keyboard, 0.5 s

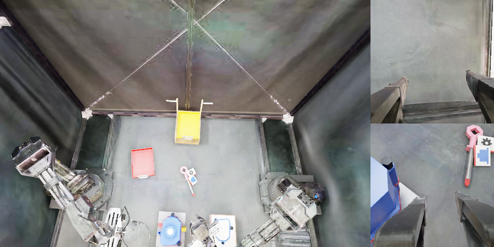R 48 1001 36, -47 54 70, 79 -11 61, 25. L -231 937 -9, 19 98 -2, -5 -1 -100, 57. Camera 1135, 1 90 44, 100 -1 0

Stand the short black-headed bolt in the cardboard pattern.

R> a21 f31 s112 k3 q5 j4 L> a1 r1
